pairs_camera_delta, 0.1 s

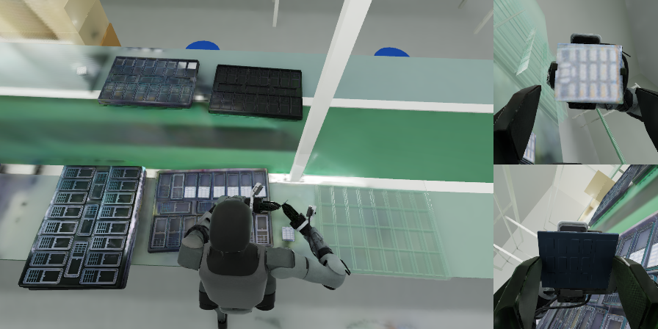R 150 166 1092, -66 -73 19, 24 3 97, 51. L 122 169 1096, 97 6 -23, -23 -4 -97, 76. Camera 1167, 2 -50 -87

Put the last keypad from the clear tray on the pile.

R: position x=+0 y=+0 z=+0 rotation rx=+0.1 ry=+0.0 rz=+0.1 grip=-6 | L: position x=+0 y=+0 z=+0 rotation rx=+0.1 ry=+0.0 rz=-0.1 grip=-36
